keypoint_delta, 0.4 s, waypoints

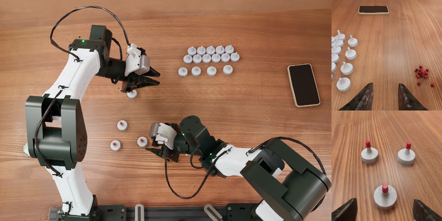R -65 854 195, -86 48 20, 23 1 97, 56. L -49 746 352, 91 41 -6, -5 -3 -100, 27. Camera 911, -2 95 32, 100 3 0

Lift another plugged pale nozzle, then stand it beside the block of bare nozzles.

R473551505498500497501499506 L500500500500500505500499496
